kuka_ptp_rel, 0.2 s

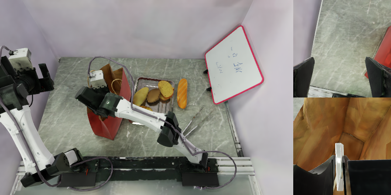R joints 69 134 138 -51 53 31, 309 167 230, 90 10 -43, 18 -97 14, 9. L joints 26 69 104 -73 12 9, 245 397 382, 79 17 -59, 21 -98 0, 86. Camera -166 -12 971, 51 -3 -86, -1 -100 3

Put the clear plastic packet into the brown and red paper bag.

R: PTP_REL {A1 -0.81, A2 0.71, A3 0.81, A4 -2.15, A5 -2.02, A6 3.51}
R: GRIP(2.8)
L: GRIP(86.9)
